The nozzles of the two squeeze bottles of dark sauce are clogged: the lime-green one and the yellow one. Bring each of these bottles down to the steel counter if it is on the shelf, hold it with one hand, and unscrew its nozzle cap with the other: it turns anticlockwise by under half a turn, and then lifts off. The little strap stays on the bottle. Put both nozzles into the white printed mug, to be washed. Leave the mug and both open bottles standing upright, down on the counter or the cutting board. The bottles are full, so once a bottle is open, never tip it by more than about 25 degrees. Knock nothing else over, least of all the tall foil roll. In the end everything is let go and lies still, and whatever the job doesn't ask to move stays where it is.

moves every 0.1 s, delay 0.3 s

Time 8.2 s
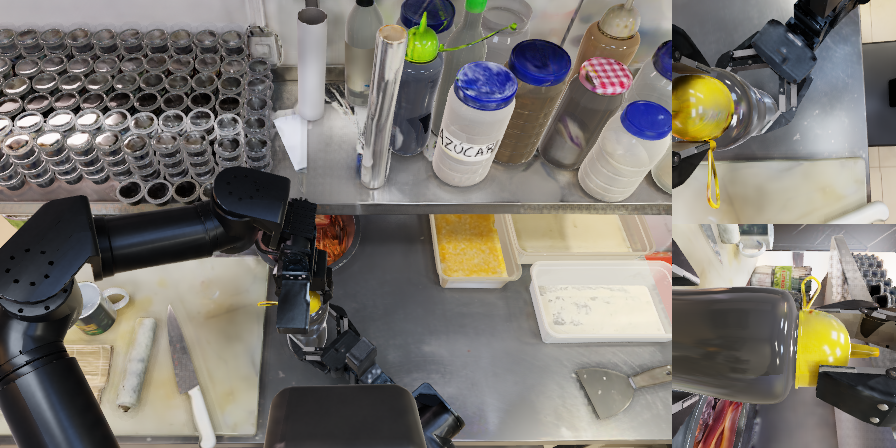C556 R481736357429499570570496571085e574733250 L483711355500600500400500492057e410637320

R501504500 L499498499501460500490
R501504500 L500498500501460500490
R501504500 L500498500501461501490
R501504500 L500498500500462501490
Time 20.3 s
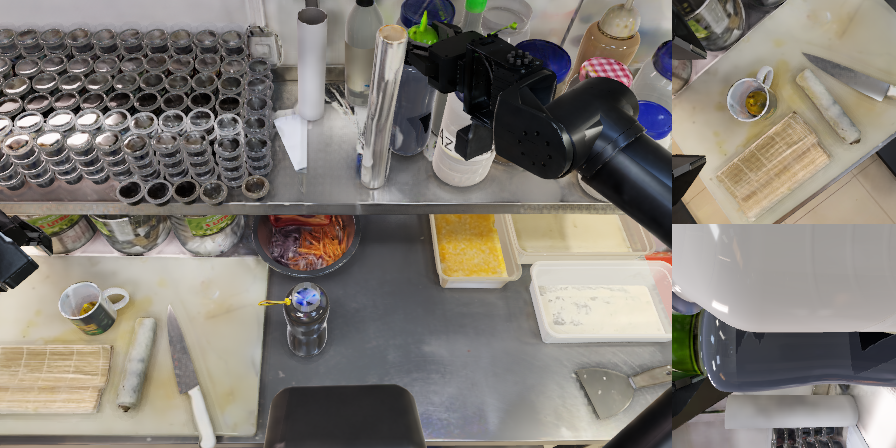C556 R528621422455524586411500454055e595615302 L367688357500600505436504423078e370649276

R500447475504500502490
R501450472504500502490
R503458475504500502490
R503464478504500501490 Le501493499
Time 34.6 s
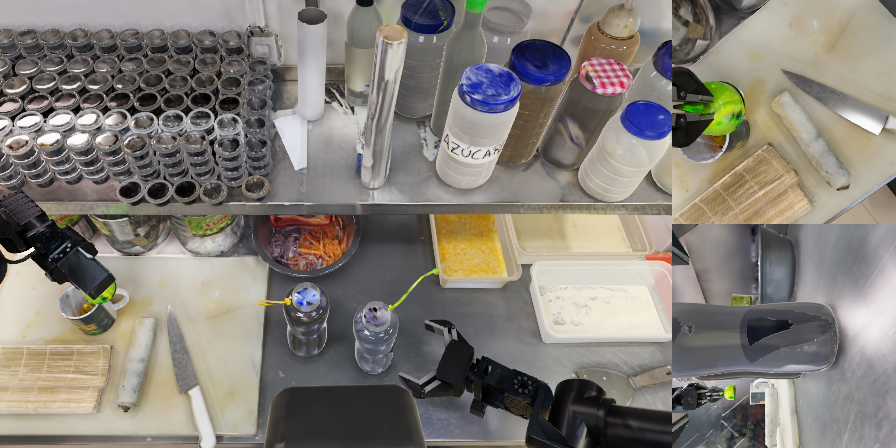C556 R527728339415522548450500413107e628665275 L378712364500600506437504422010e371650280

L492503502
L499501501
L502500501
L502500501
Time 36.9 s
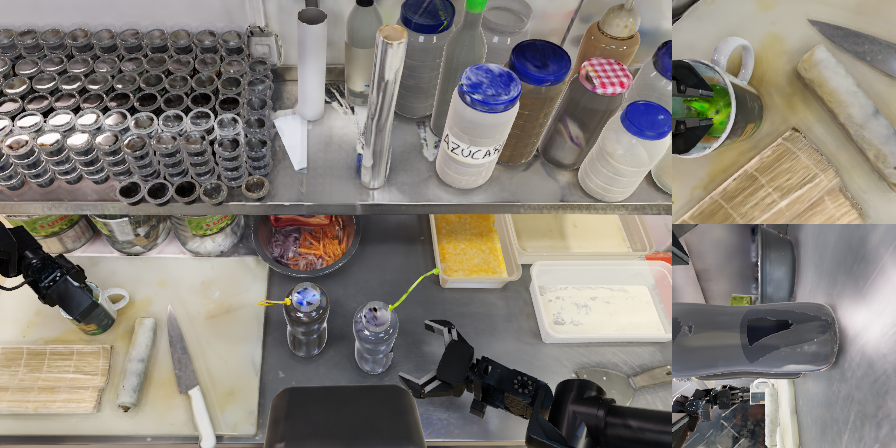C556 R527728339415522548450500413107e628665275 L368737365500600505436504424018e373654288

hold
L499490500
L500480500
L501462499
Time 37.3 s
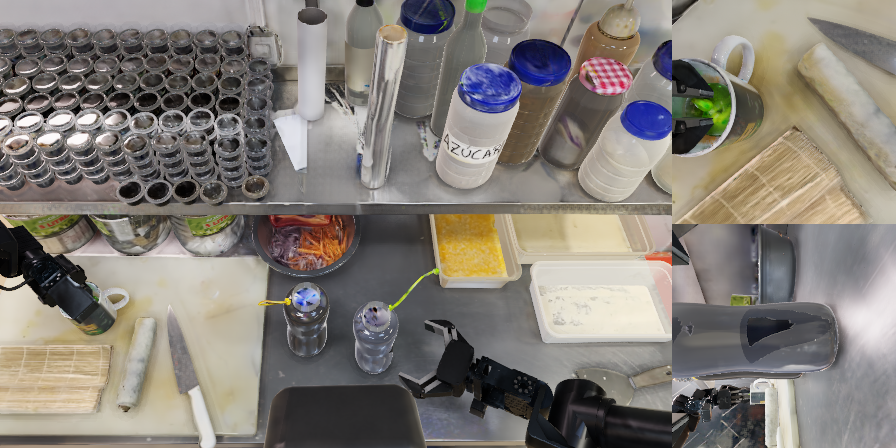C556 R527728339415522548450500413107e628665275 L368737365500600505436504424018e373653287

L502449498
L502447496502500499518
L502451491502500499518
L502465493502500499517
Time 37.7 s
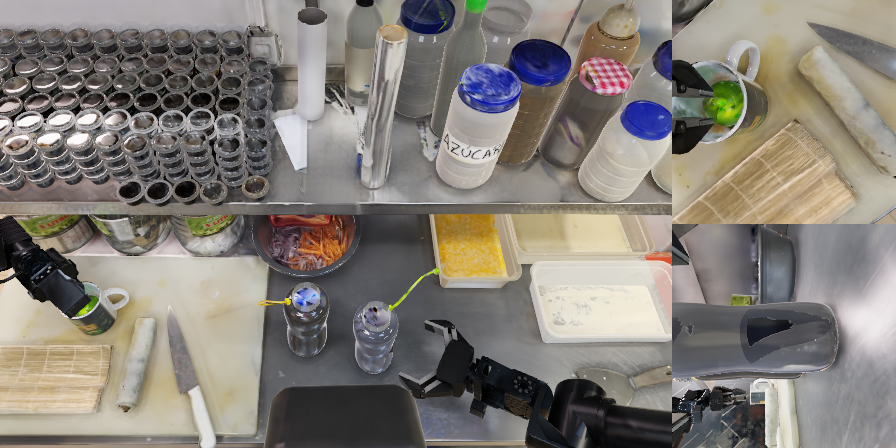C556 R527728339415522548450500413107e628665275 L367724363499600504436502423018e372652284

L502477497502500499508
L501489498
L501496500
hold
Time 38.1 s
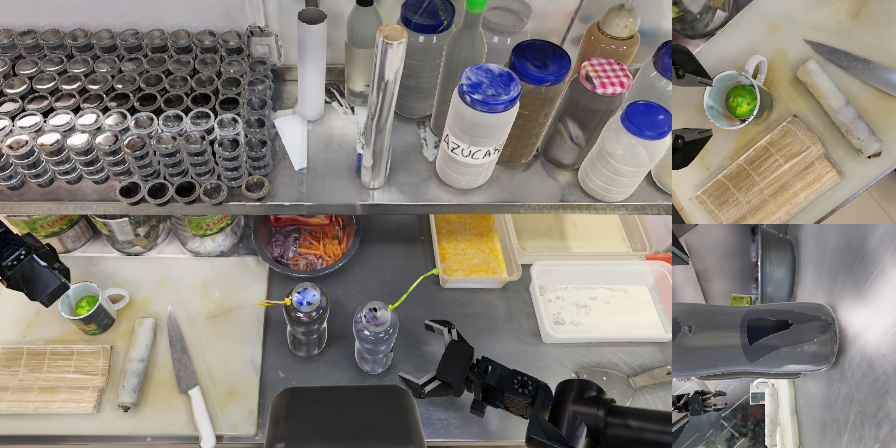C556 R527728339415522548450500413107e628665275 L367709360500600505436503423039e370651279

hold
hold
hold
hold
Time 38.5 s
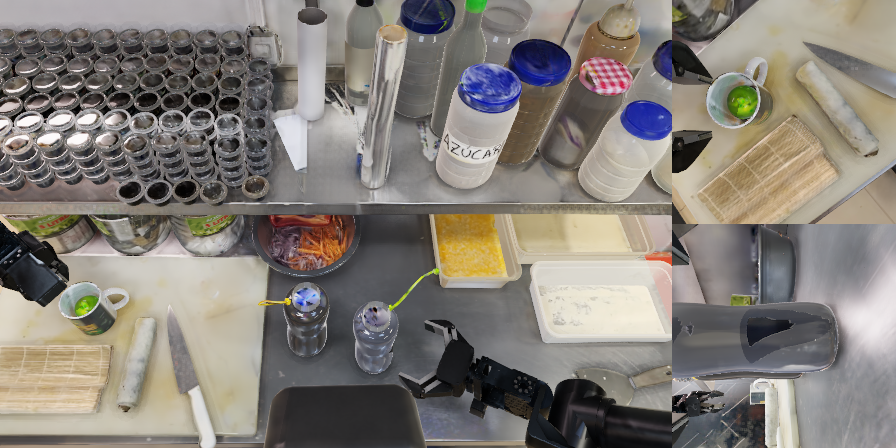C556 R527728339415522548450500413107e628665275 L367709360500600505436504423040e370651278

hold
hold
hold
hold
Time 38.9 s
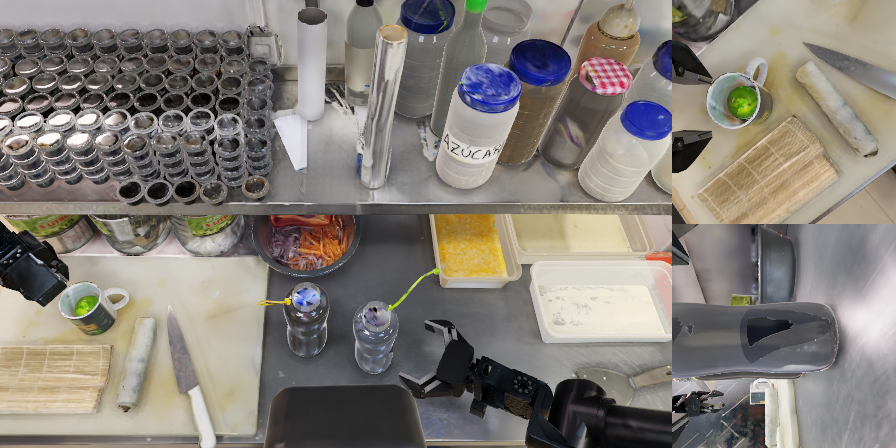C556 R527728339415522548450500413107e628665275 L367709360500600505436504423040e370651278

hold
hold
hold
hold
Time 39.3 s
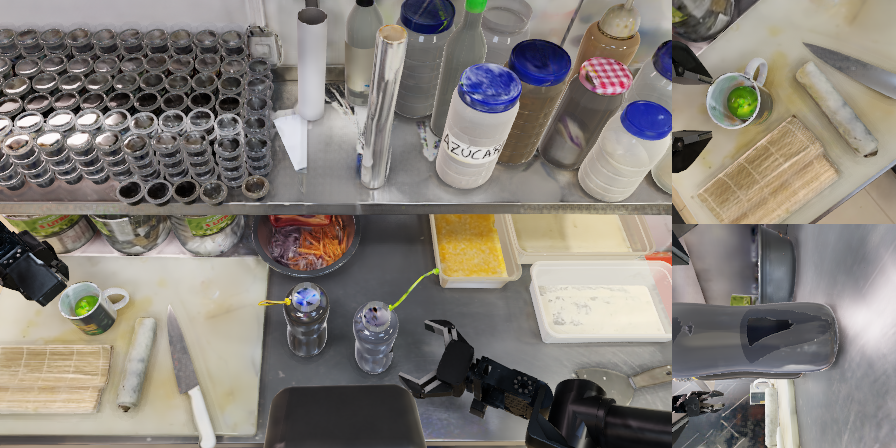C556 R527728339415522548450500413107e628665275 L367708360500600505436504423040e370651278

hold
hold
hold
hold
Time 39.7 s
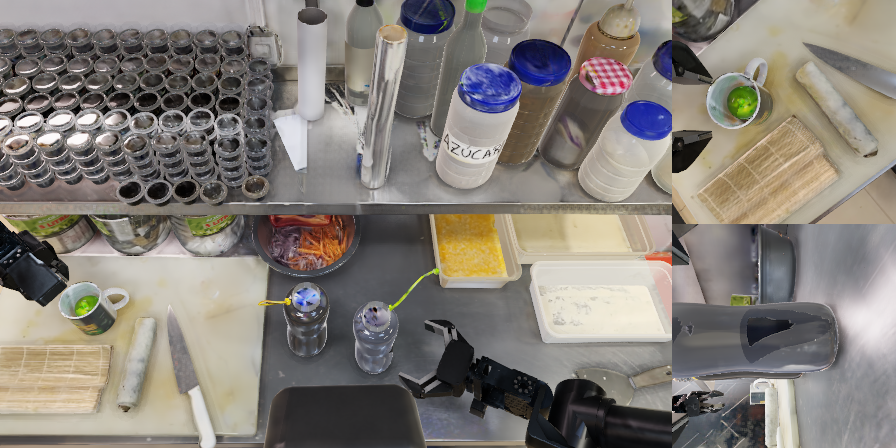C556 R527728339415522548450500413107e628665275 L367708360500600505436504423040e370651278

done
